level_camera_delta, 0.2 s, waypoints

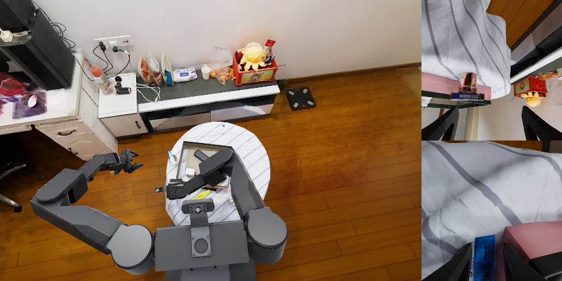R -185 1212 300, 4 93 36, -3 -35 93, 31. L -398 1123 423, 55 77 33, -52 0 85, 64. Camera 1238, -1 90 43, 100 1 0

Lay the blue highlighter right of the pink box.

R503509498499501499499 L500500500500500500501
